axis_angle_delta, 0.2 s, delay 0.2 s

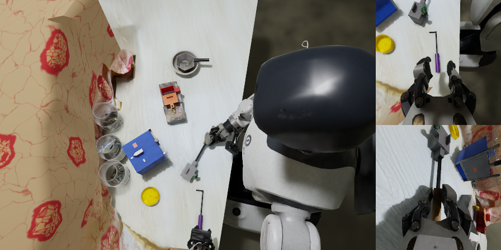R 227 -72 31, 62 63 -47, 69 -15 71, 22. L 187 305 112, 3 -74 -67, -100 -5 1, 38. Camera 269 191 1206, 6 -27 -96, -98 -20 0

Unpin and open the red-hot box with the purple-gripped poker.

right position: 0.4 1.2 0.0; rotation: -0.39 -0.31 -0.87 0.1; gripper: 0.0
left position: 0.0 0.0 0.0; rotation: 0.97 -0.06 0.22 0.1; gripper: 3.8
